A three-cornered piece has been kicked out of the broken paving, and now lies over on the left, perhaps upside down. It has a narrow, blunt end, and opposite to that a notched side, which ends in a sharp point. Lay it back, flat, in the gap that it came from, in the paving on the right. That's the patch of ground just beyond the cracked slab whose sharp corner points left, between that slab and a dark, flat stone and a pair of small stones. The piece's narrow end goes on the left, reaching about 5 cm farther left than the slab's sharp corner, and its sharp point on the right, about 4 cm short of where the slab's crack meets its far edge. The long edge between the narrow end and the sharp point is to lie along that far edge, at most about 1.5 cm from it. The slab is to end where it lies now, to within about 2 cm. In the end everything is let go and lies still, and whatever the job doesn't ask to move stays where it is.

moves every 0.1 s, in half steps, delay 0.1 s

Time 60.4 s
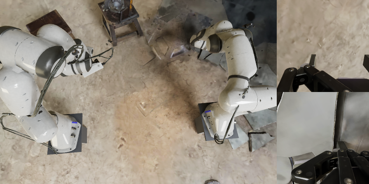C571 R639833478512594532408498539000e611694383 L409779381500600500414500448089e407619322

R526498484
R532498482
R538498480
R539498478
R542498476
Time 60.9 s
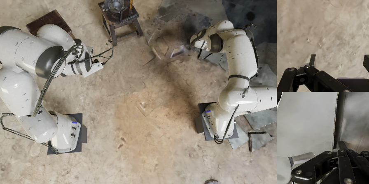C571 R639833479511594533408497539000e613694383 L409779381500600500414500448089e407619322

R547498475
R547498475
R547498475
R547498475496502495500
R547498475496502495500
